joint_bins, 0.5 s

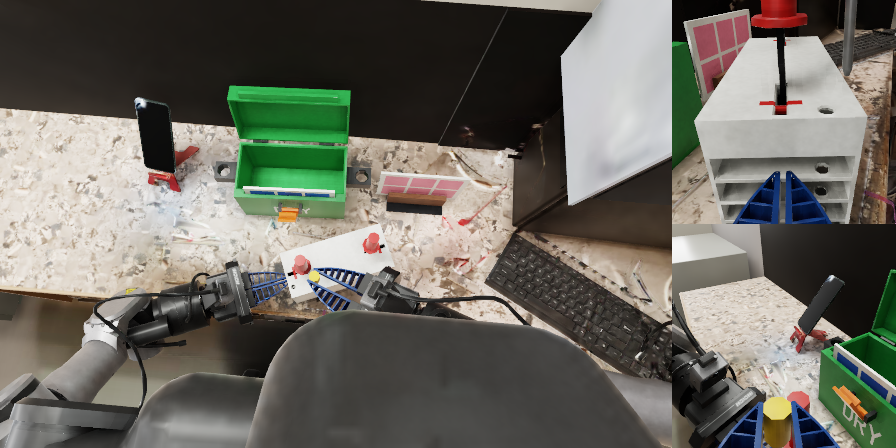R joints -17 -61 69 -137 40 14 -19, 215 51 241, 38 89 -24, 91 -41 -6, 16. L joints 2 41 -35 -64 -25 -64 56, 232 125 64, 36 -92 -11, -93 -37 1, 3. Camera 125 17 914, 26 2 -97, 8 -100 0

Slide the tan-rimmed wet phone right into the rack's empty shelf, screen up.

112 137 142 129 122 140 120 0 147 141 134 101 131 146 126 44
